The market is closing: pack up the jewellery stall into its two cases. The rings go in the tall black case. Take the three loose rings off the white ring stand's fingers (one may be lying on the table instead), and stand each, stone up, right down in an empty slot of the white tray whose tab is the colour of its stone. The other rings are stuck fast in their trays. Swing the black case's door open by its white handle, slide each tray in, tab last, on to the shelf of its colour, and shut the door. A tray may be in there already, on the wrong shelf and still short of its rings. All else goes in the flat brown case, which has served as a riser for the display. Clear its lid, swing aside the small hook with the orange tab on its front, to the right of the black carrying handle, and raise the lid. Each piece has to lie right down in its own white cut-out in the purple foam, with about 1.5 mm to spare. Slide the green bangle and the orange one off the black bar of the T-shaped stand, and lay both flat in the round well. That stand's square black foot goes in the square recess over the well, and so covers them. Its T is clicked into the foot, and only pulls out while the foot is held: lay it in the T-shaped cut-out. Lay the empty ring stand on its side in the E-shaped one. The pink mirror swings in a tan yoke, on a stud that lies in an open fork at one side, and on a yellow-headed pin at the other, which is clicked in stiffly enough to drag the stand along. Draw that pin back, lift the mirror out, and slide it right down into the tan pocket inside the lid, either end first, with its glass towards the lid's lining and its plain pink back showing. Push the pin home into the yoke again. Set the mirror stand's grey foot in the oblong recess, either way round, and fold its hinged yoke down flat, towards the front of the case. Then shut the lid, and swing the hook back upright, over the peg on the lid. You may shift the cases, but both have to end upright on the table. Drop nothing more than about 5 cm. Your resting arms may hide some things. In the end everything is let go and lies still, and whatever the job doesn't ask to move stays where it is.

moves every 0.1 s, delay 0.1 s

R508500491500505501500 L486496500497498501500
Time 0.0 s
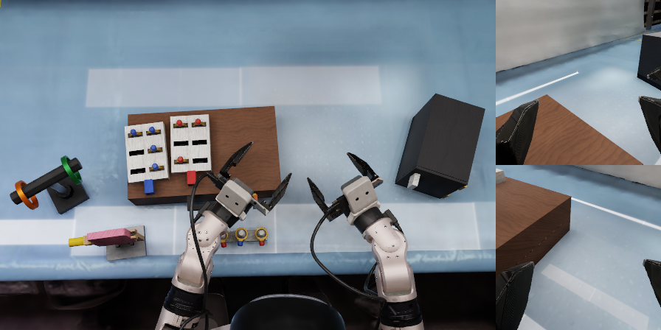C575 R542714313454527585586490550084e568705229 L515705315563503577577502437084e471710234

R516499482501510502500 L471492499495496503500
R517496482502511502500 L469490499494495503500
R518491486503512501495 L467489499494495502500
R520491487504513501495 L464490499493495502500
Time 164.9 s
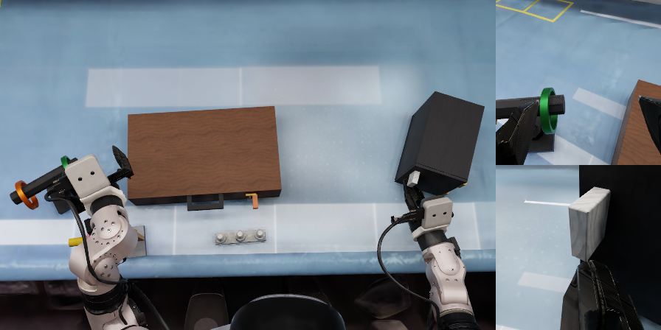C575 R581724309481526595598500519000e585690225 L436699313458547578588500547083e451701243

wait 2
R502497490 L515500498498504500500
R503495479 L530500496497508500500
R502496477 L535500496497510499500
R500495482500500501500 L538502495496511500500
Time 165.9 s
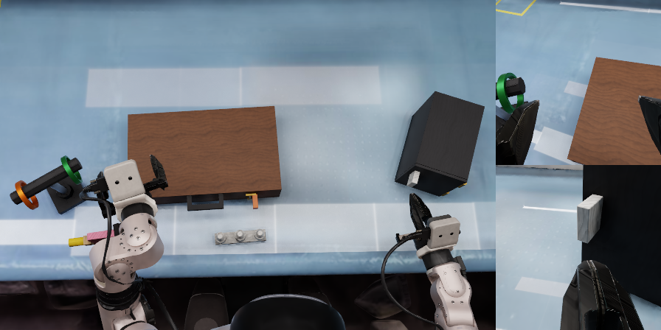C575 R582720300483522596598499518000e586687217 L453699310471552580595504532083e454702246

R495496493502503501523 L539507494495512498484
R494495492503504502517 L545507492494515499490
R495498493502503501500 L532505494496511499500e489492501
R495498493502503501532 L531507494496511499476
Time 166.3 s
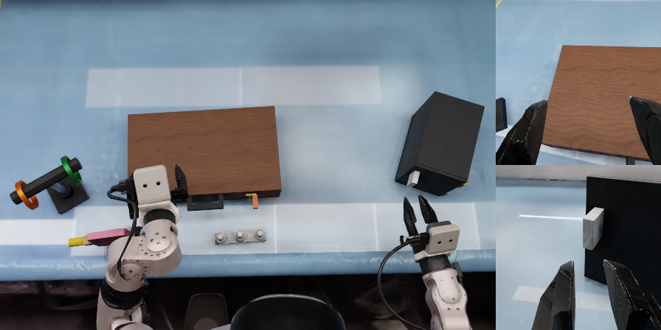C575 R581717299487517598599500514022e585686214 L465701308482557580598505519068e452700246

R494497492502503500532 L536509493495512498476
R493497491502503501520 L539510492494514498486e495492508
R492495491503504501509 L539512490493515499475
R492494490504505501506 L541516489493517499477
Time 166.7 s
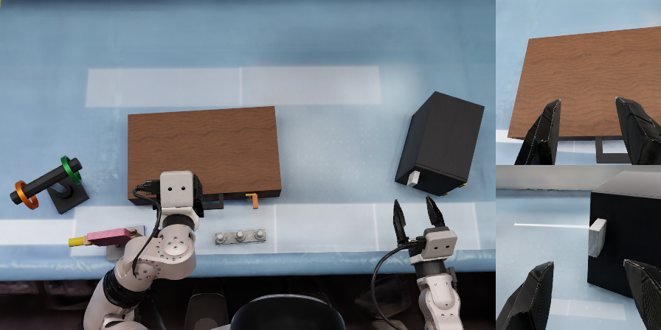C575 R579714298491512599600500509055e584687212 L476704306493561579600506505040e449698248

R492495491503504500500 L535514490494515499487
R494500493 L533515490494516500483e497493508
R496504495 L533517490493516500484e496491509
R497506496 L526516491494513500492
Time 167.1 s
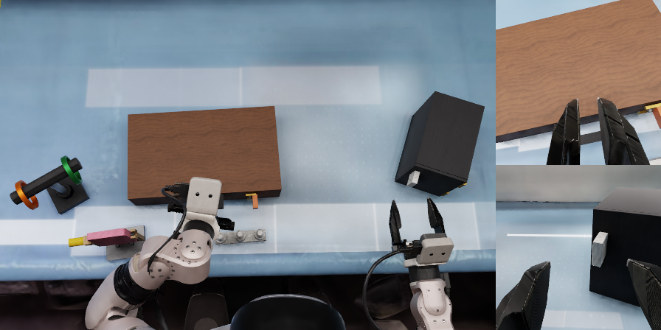C575 R578710296496506600600499504059e583687210 L488709302507567574599505485009e450697250

R497507496 L524516491494512499496
R497508495497499501500 L520514493495511499500
R498508495497499501500 L519514493495511500500
R498507496 L515512495497509500500e498496504
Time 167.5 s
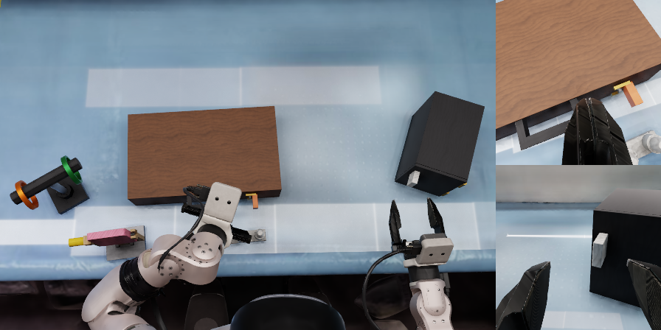C575 R578710296496506600600500504059e582687210 L496715298518572567595503470000e449696252

R499505498 L509507497499506500500e496494504
R500503499 L506506498499504500500
L507505498498504499500
L505506499498505499500
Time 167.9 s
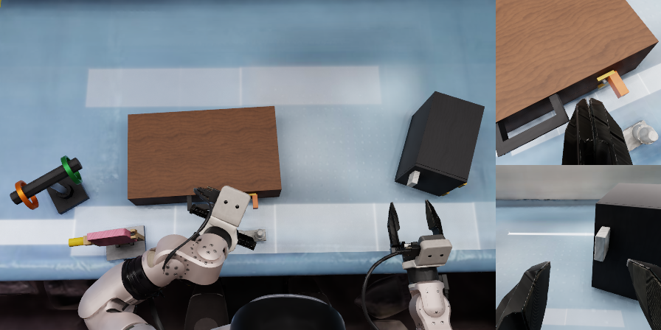C575 R577712296495507600600500505059e582687210 L499718296523575562593502463000e449695252

L505506499499505499500
L504506499499504500500
L504506499499504500500
L504505499499503500500
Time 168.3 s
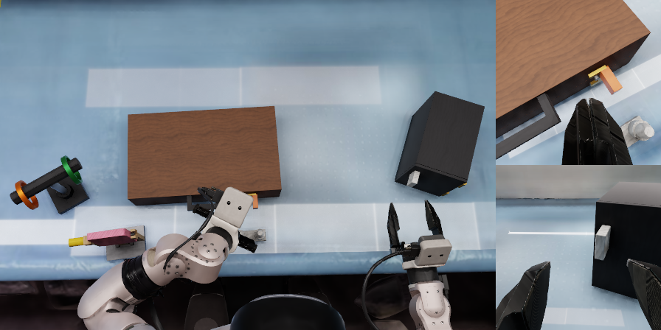C575 R577712296495508600600500505059e582687210 L500721295527576559590501457000e448695252

L502503500
hold
hold
hold
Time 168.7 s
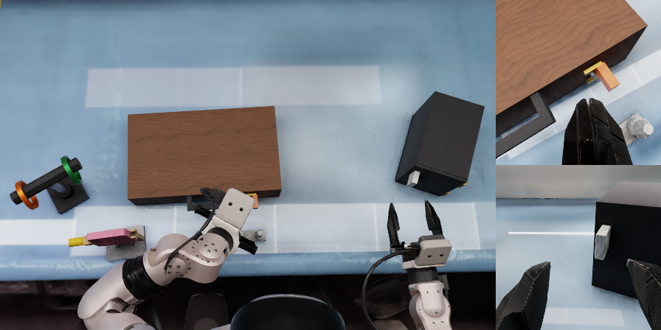C575 R577712296495508600600500505059e582687210 L501721295528576558590501456000e449695252

hold
L504508506
L507515511500501500500
L507519513
L503512508
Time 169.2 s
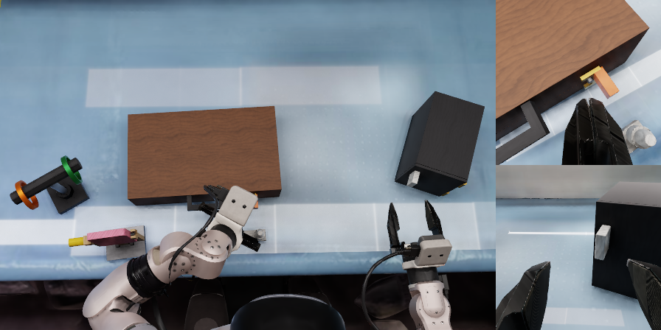C575 R577712296495508600600500505059e582687210 L503725297529576558589500455000e450696252

L507504505
L511499503
L513499504
L507500503
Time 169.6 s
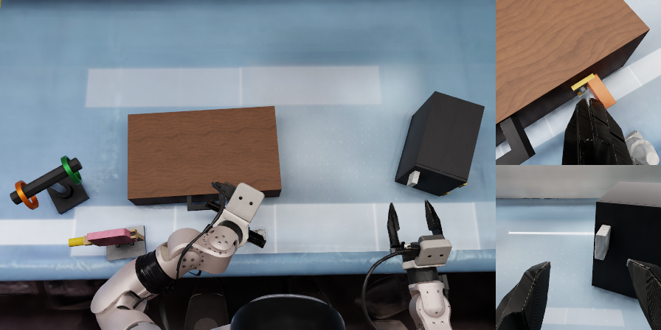C575 R577712296495508600600500505059e582687210 L505727298529577557589501455000e453698253

L508500502
L508500501
L510500501
L511499501
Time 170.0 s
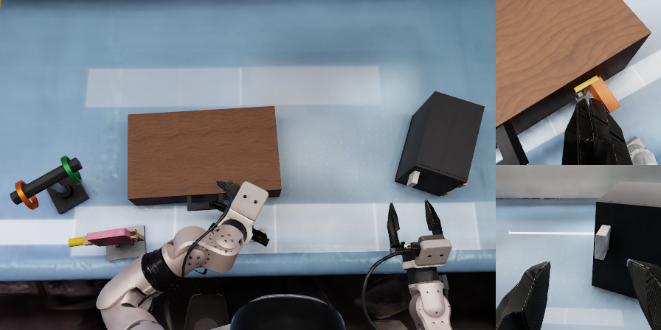C575 R577712296495508600600500505059e582687210 L506728299527577558590502455000e455698254

L510499501
L508498501
L506497501
L505497501
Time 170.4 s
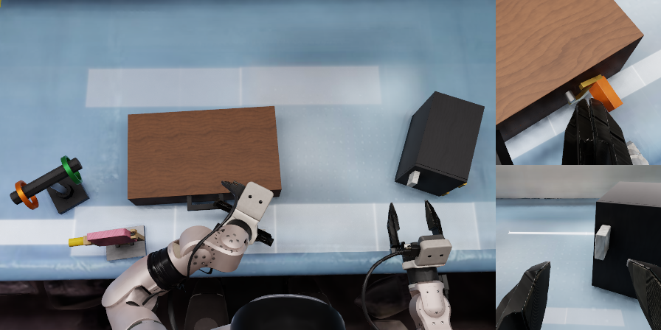C575 R577712296495508600600500505059e582687210 L508729299526577558590503456000e456699255

L505496501
L505496501
L505496501
L504497500
L502499499
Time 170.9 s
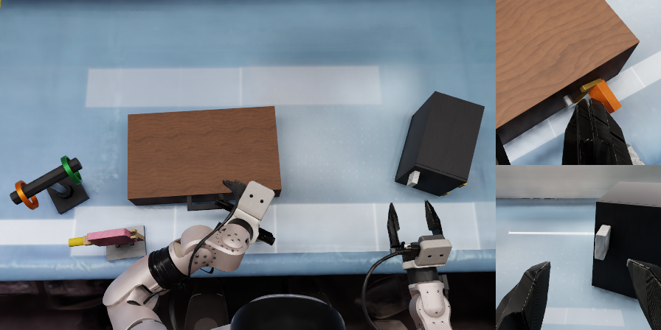C575 R577712296495508600600500505059e582687210 L509728300527577558590502456000e457699255

hold
hold
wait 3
L493490493
L486480486
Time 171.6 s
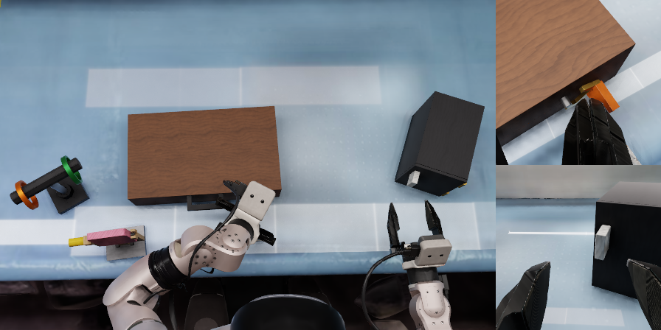C575 R577712296495508600600500505059e582687210 L510727299528576558589502455000e456699255

L481469488501494498500
L477464495504488498500
L477467502507484497514
L475473506509482497513
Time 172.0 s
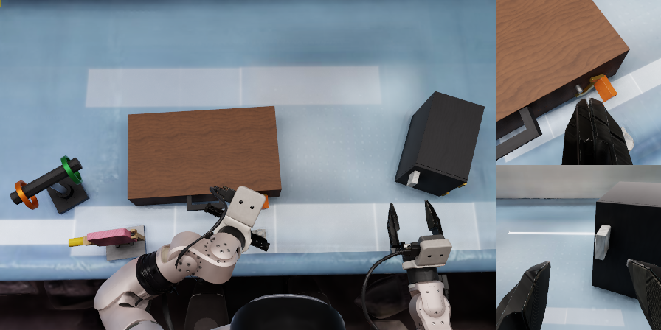C575 R577712296495508600600500505059e582687210 L505717296526573563592501461001e453697254

L474481507510481497539e488496491
L473485508511481498531e488498488
L474492506511483499539
L479496504511486499524
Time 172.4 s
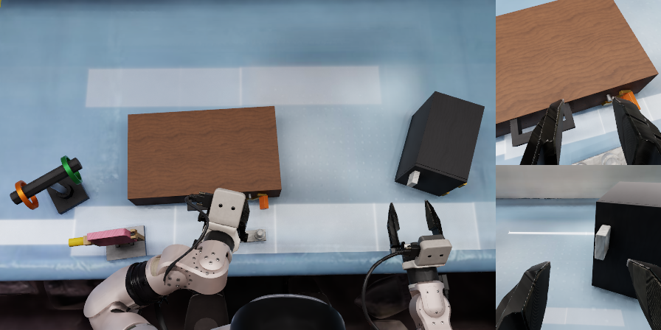C575 R577712296495508600600500505059e582687210 L497710298515565575598500481045e450697251

L476500504513486500533
L476502504514487500523
L480502503512489501513
L485502503511492501500
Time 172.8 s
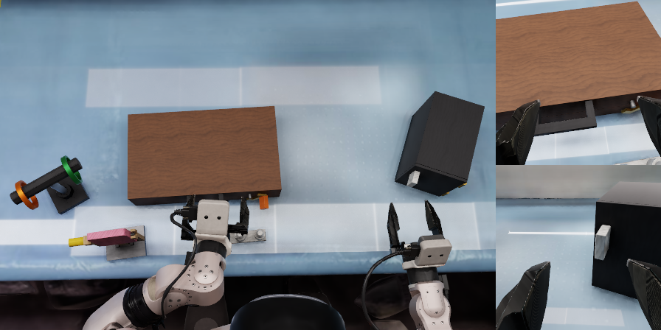C575 R577712296495508600600500505059e582687210 L489712298503554584600499497083e449700241

L488504501509494502500
L488506500507495502500
L490505500505496502500
L491506499504497502500
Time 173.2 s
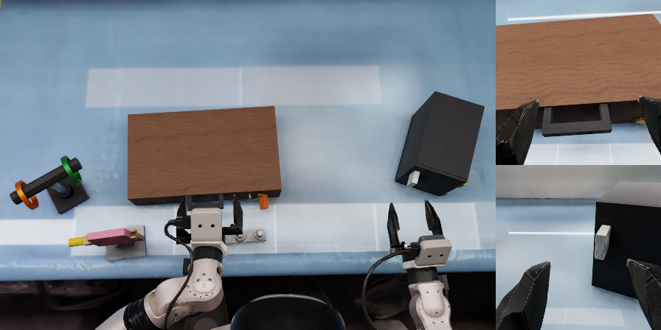C575 R577712296495508600600500505059e582687210 L487712299499547588600499502083e448701235

L492508498504497502500
L492509498504497502500
L493508499503497502500
L495505499
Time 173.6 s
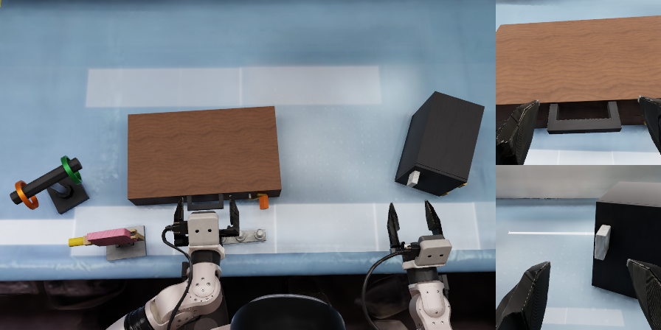C575 R577712296495508600600500505059e582687210 L485715298496543590600499505083e448701231

L497504499
L498503498
L498503498
L497503498
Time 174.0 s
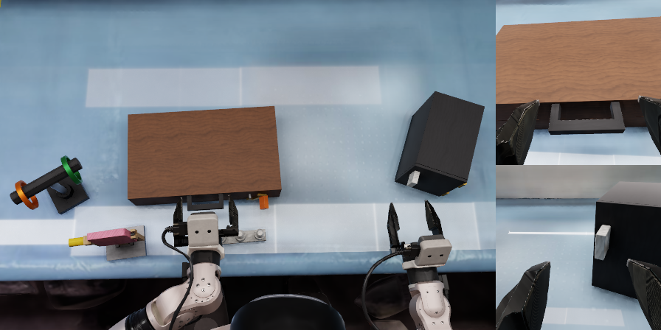C575 R577712296495508600600500505059e582687210 L485715299495541591600499506083e448701231

L497503498
L498502498
L498501499
hold
hold
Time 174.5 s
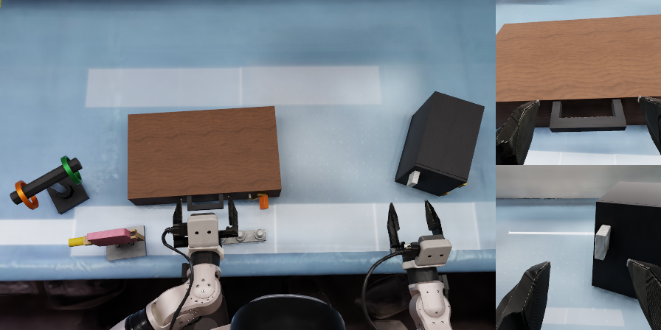C575 R577712296495508600600500505059e582687210 L484715298495542591600500506083e448701230

hold
hold
L500505501
L500509501
L500511502
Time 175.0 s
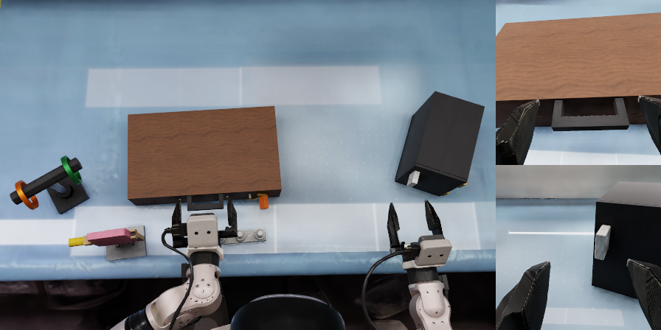C575 R577712296495508600600500505059e582687210 L484716298494542591600501506083e448701230

L501510501
L501507501
L501507501
L501507502
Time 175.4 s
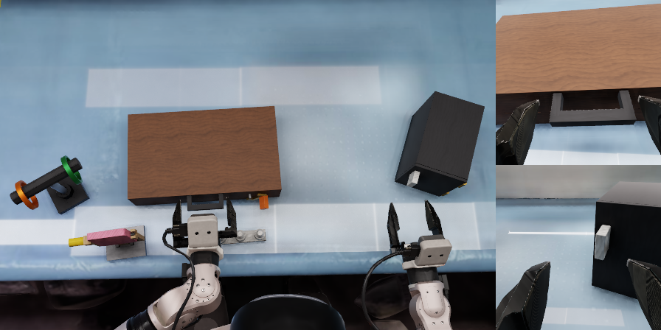C575 R577712296495508600600500505059e582687210 L484720299494542591600501506083e448701229

L501508502
L501506501500500499460
L502503500500500499460
L501501500500500499460
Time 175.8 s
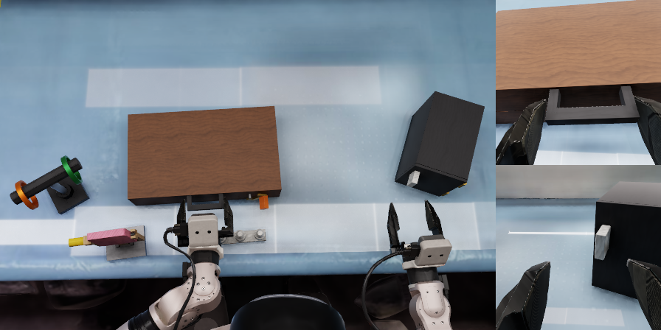C575 R577712296495508600600500505059e582687210 L484722299495542591600500505068e449701229

L501501500499500500460
L501501500499500500460
L501501499499499500460
hold
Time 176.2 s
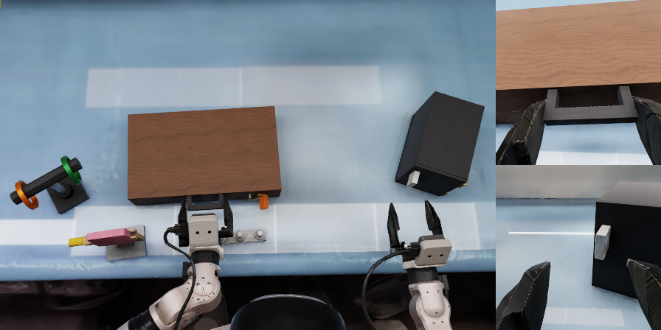C575 R577712296495508600600500505059e582687210 L484722299495542591600500505068e449701229

hold
hold
hold
L500490502503500500490
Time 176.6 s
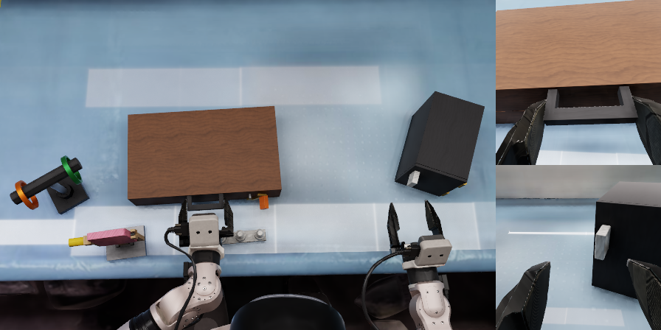C575 R577712296495508600600500505059e582687210 L484722299494542591600501506068e449701229

L500481504507500500490
L500471507510501500490
L499463510513501500490
L499458514516501501490
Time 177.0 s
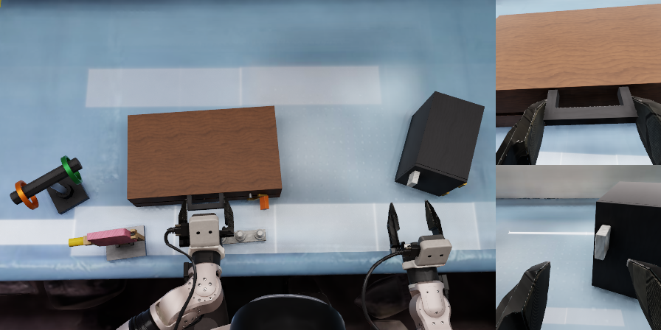C575 R577712296495508600600500505059e582687210 L484719299494540591600500506068e449701230

L498457516517500501490
L497456520517500501490
L497454523518500501490
L497456524518500501490
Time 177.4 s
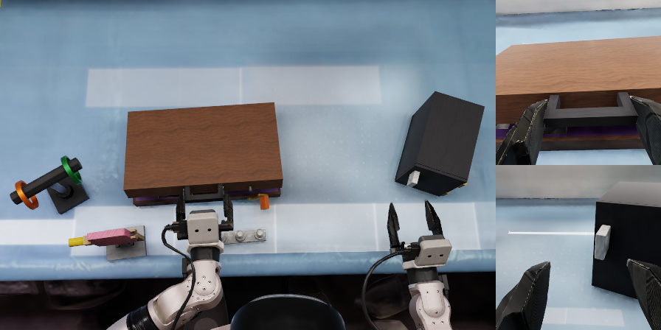C575 R577712296495508600600500505059e582687210 L484710303494529595600501506068e448701233

L497458524517500501490
L496460526514500501490
L496462528512500501490
L496466531506500500490
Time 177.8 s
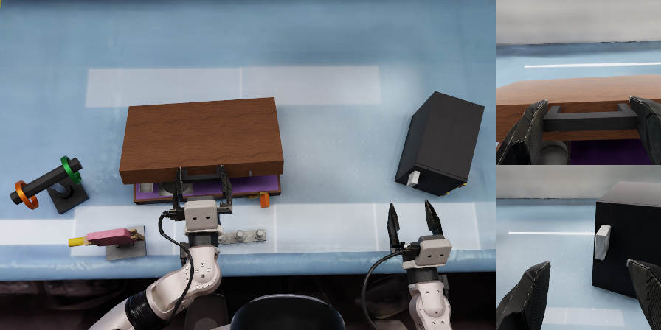C575 R577712296495508600600500505059e582687210 L484698310494516599600500506068e449700239

L495467534
L495471538499500500490
L495476539
L496485528498500500490
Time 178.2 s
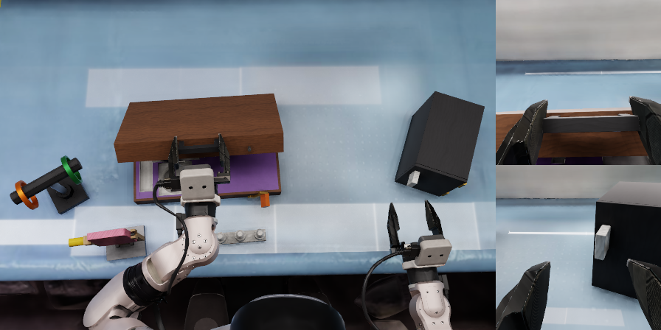C575 R577712296495508600600500505059e582687210 L483688321494512599600500506068e450697250

L496489529497500500490
L496489534496500500490
L497492529497500500490
L496496530496500499490
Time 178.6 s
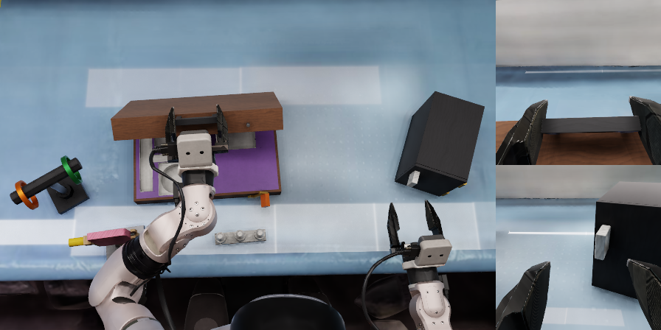C575 R577712296495508600600500505059e582687210 L483682332494514599600500506068e452693259

L496496534496500499490
L497498529496500500490
L496502530496500500490
L497503534495500500490
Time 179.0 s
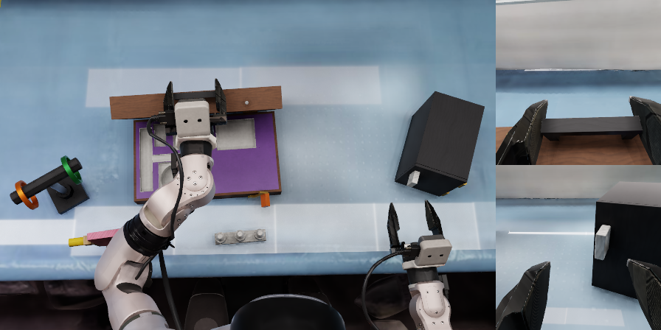C575 R577712296495508600600500505059e582687210 L482680341494517598600500507068e455688265

L497504528496501500490
L496508526496500500490
L498509525496501500490
L498509521496500500490
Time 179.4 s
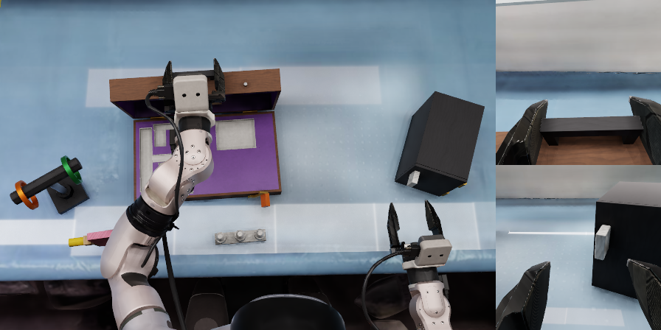C575 R577712296495508600600500505059e582687210 L482679351494519598600500507068e458685270

L498511518496500500490
L498511516496500500490
L497511517496501500490
L498511511497500500490
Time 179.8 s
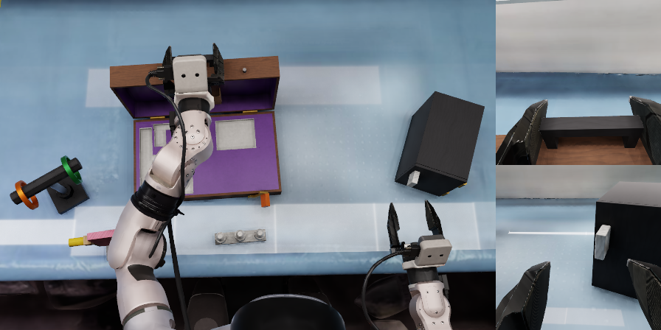C575 R577712296495508600600500505059e582687210 L481680358493521598600500507068e462681273

L499511509497501500490
L499511508497500500490
L499510508497501500490
L498511508497500501490
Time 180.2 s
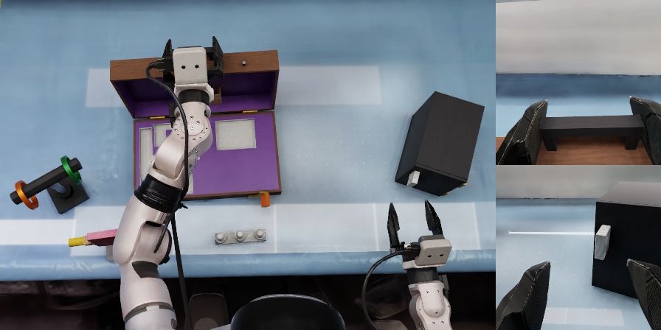C575 R577712296495508600600500505059e582687210 L481681361493521598600500507068e464679275

L499511508496501500490
L499511509496501500490
L500511505496501500490
L499510502497500501517
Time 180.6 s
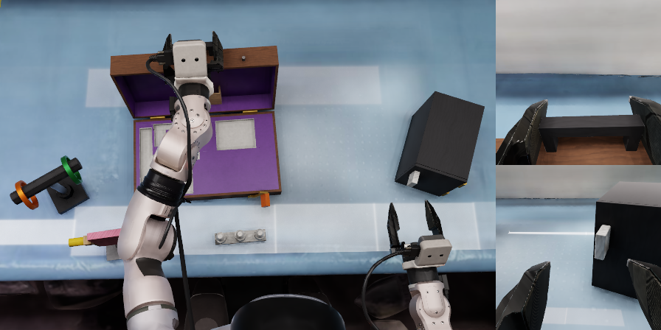C575 R577712296495508600600500505059e582687210 L481681364494521597600500507068e466678276

L500509500497501500517
L500508500498501500515
L498500501
L497499501
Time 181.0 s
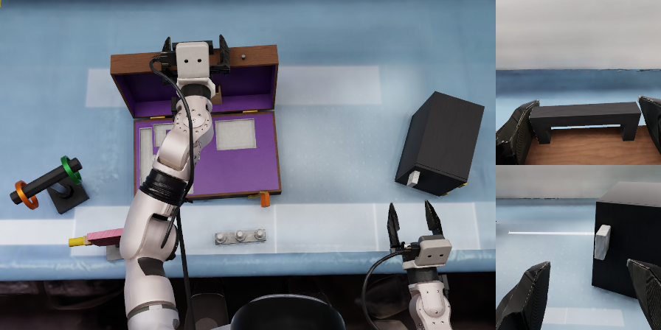C575 R577712296495508600600500505059e582687210 L482684364495524597600500505083e466678276

L497500501
L497500500
L498500500
hold
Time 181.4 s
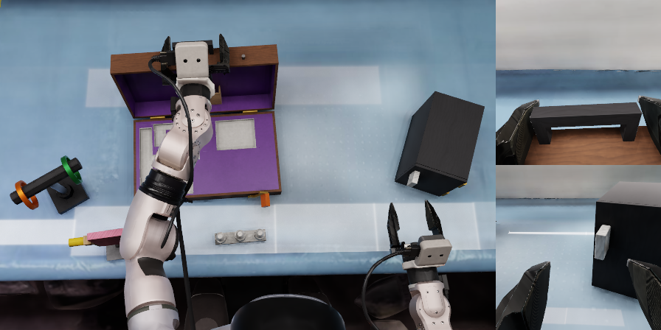C575 R577712296495508600600500505059e582687210 L482684364496524597600500505083e465679276

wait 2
L499492487
L499485475
L504482473500504503500
L510480479502508505500
